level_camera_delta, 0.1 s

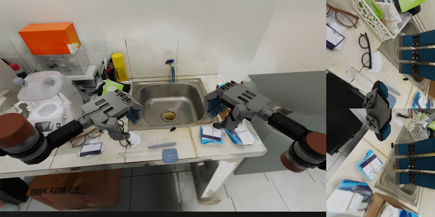R 190 454 381, -19 98 1, 10 3 -99, 22, tips -99 -67 135, -92 -100 129, -68 -118 126, -41 -131 121. L -137 489 371, 2 99 11, 23 -11 97, 43, tips -102 63 137, -102 119 137, -74 134 135, -46 146 129. Base. Head 0 46. Camera 613, 0 72 70, 100 0 0

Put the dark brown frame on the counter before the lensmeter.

R500500500500500500502t500499499i500501500m500501499r500501499 L500500500500500500503t500501500i500499500m500499500r500499500 B509495499 E500499
